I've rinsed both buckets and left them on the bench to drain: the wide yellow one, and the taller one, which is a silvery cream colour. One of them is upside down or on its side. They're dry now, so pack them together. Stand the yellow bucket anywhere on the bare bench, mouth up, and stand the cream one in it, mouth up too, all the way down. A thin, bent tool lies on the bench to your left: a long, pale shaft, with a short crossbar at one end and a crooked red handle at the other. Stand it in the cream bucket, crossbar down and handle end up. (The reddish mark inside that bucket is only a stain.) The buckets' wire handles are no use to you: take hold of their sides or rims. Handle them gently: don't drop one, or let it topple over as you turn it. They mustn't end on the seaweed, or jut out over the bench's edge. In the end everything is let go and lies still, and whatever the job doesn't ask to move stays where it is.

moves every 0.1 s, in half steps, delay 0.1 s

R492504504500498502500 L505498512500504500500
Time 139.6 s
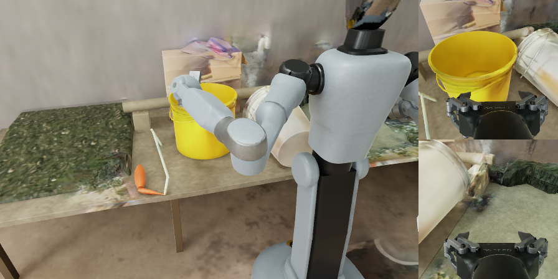C532 R687669566464559572588497547103e710628423 L495632525518558579598499478102e522597389

R484508511502494504500 L509496522500510498500
R481510513502492506500 L511494527500512498500e457452516
R483512513502494506500e533492516 L507494526500512498500e459442516
R483512513502494504500e537490516 L505498524498512500500
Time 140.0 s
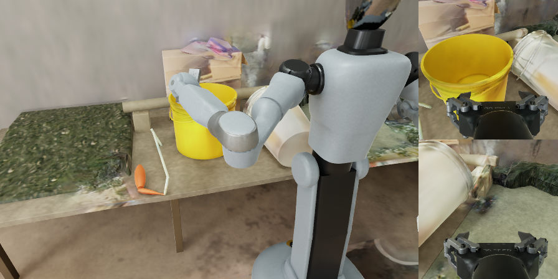C532 R684669569460557572587498550103e712629425 L498631529525558578596498471102e517593391

R480518509500492504500 L505496526500510500500
R484512511500494504500 L507494522500508498500e469470519
R484510511502494504500 L509494522500510498500e469466521
R480510511502494504500 L507496524498510500500
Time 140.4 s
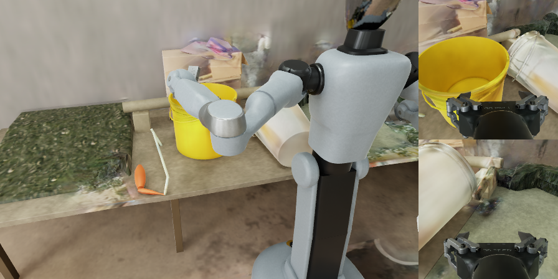C532 R681672571455555571585500553103e717629428 L500630534531558575593497464102e509587396

R480514511500494504500e525500519 L509494526498510500500
R481512513502492504500e529498521 L509494526500512500500
R482514511502492504500 L509494526500512498500
R482514511500494504500 L507496526498510498500
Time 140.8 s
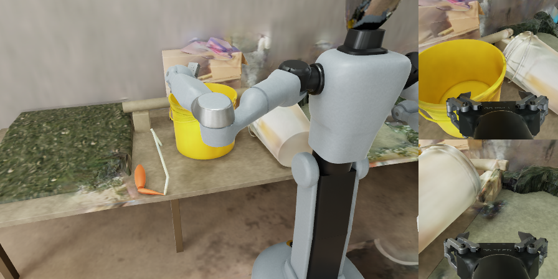C532 R677674574451552569582501557103e721630432 L502629539537558572590497456102e503584402

R482510511500494504500 L507496524498510500500
R482510511502492504489 L511494523500510500489
R482512509502492504489 L511494523500510500489
R482512509502494502491 L513492523498510500491
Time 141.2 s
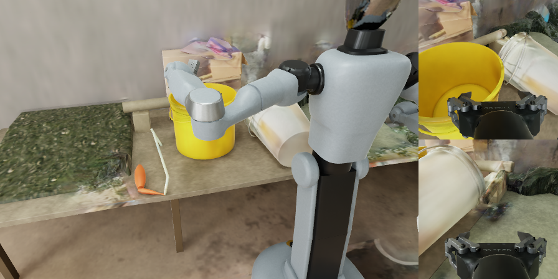C532 R674676576446550568579503561097e722632436 L504628544543559569586496450096e497583408

R480512511502494502500 L511492525498510500500
R480512511502492504500e517506525 L511494525498510500500
R482512511500492504500e517504525 L509494524498510500500
R482514509500492502500 L511494523498510500500
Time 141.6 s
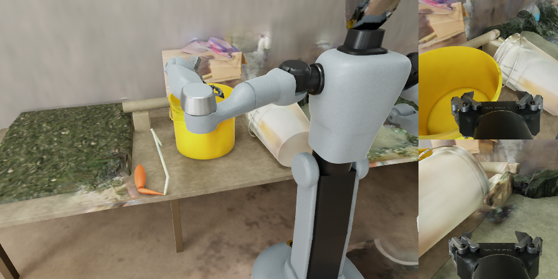C532 R670678578442548566576504565091e724634440 L508626549548560564582495443091e492583415

R480512509502492502473 L511494523498510500473
R482512509502492502473 L513494523498510502473
R484512511502494502481 L513494523498510502480
R484512511502494502495 L515494521498510500495
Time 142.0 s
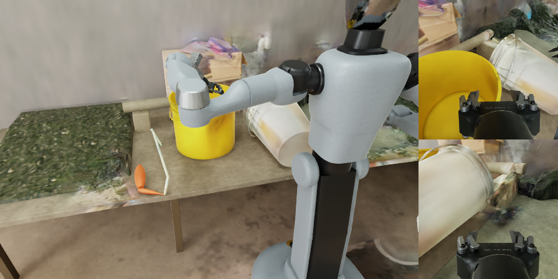C532 R667680580438546563573504569067e726636444 L511625554553561560577495437067e488582423

R482514509500492502500 L513494521498510500500
R482514509500492502500 L513494523498510502500
R484512509502492502500 L513494523498510502500
R488508505 L509496516498506500500
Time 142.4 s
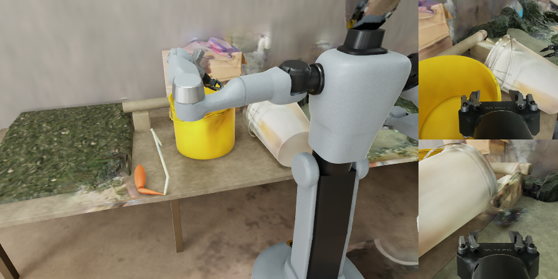C532 R663682582434544561569504572065e727638448 L514624558557562554572494431064e484581430

R490510506500496500468 L509496514498506500468
R486510507502494500468 L513496517496508502468
R486512509502492500477 L519494521496510502477
R486512509502492500493 L517492521498510502493
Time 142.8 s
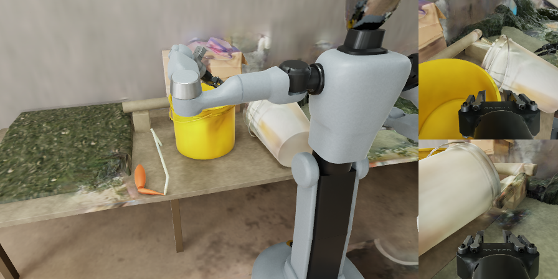C532 R661683584431543559566504575037e727639452 L517623562559563550568493427036e482580437

R486512509502492500500 L515494521498510502500
R484514509500492502500 L517492523496508502500
R484514509502492502500 L517492523496508500500
R490510506 L511494516498506500500
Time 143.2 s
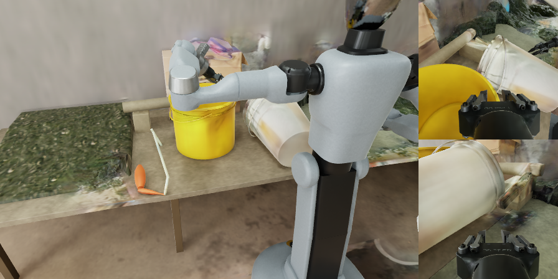C532 R658685586428542555562503578033e728641457 L521622566562565544563492423032e480580446

R490510504500496500477 L509496516498506502477
R488510507500494500477 L517494517498508502477
R488510509502492500484 L523494521498510502484
R488512509502492500495 L519496519496510504500
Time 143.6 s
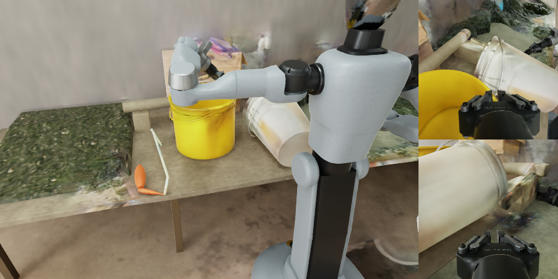C532 R656687587426541553559503581012e728642460 L525621569564566539558491419011e479579453

R488514509502492500500 L519494519496510504500
R488514509502492498500 L519492521496508502500
R488512509502492498500 L519494521496508502500
R490508506 L513496515498506502500
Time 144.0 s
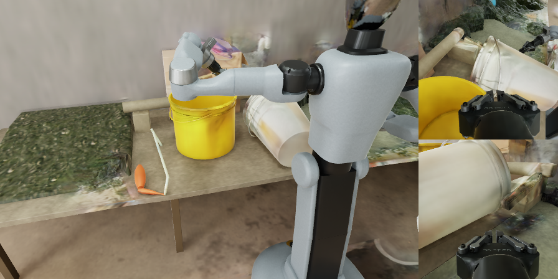C532 R653689589423540550555501584009e728644465 L529620573565569532552490415009e478578461

R492510506502494500500 L515496513498506502500e501480528
R490512508502494500500 L517498515496506504500e502476534
R490512510502494498500 L523498517496508504500
R490510508502492498500 L521500517494508504500
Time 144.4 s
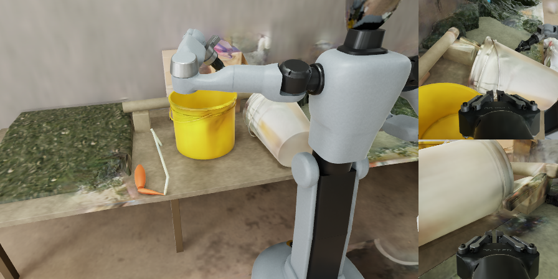C532 R652691591421540547551499586009e728645469 L533620576565571527548489413009e478575468

R490510508502492500500 L521500517494508504500
R492512510502492500500 L523498517496508504500
R490514508502492498500 L521500517494508504500
R494510506 L513500511496506504500e507470528
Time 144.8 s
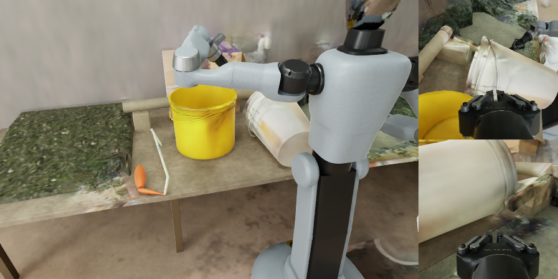C532 R650693593419539544546498589009e728646474 L538620579564574520543487411009e479572477

R494508506500496500500 L513500511496504504500e509464526
R492510508502492500500 L515502513496504506500
R491510512504492498500 L525504515494508506500
R493512512502492498500 L525504515494508506500
